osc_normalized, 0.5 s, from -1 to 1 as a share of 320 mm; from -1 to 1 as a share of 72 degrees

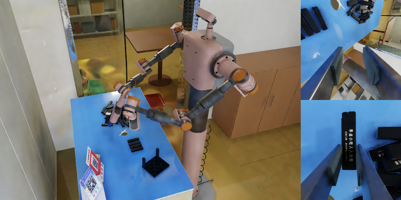R 646 -92 34, 42 -13 -90, -34 -94 -2, 18. L 508 140 219, -35 -64 -69, -14 -69 71, 29. Camera 825 1243 1141, -28 -78 -56, -94 34 0

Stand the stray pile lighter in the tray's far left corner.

[-0.009, -0.002, 0.006, -0.256, 0.067, 0.590, 1.00, 0.000, 0.000, 0.000, 0.000, 0.000, 0.000, 0.24]
